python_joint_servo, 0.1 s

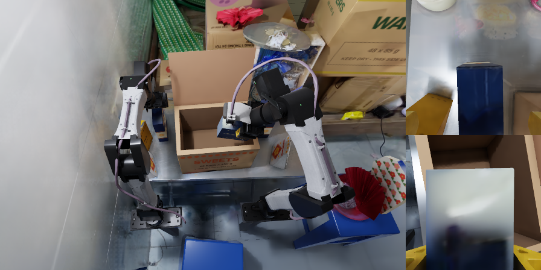R joints 21 78 109 -94 -15 -60, 221 -99 344, 32 41 -85, 95 -16 28, 48. L joints -1 106 105 -67 0 -5, 428 224 202, 37 1 -93, 7 -100 2, 80. Camera -141 39 927, 49 -2 -87, -6 -100 -1
right.servo_j([0.366, 1.361, 1.905, -1.637, -0.263, -1.040])
right.gripper.move(0.048)
left.servo_j([-0.020, 1.848, 1.830, -1.174, -0.008, -0.093])
left.gripper.move(0.080)

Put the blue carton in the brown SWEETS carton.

right.servo_j([0.325, 1.434, 1.917, -1.659, -0.319, -1.040])
right.gripper.move(0.042)
left.servo_j([-0.038, 1.862, 1.785, -1.132, -0.035, -0.123])
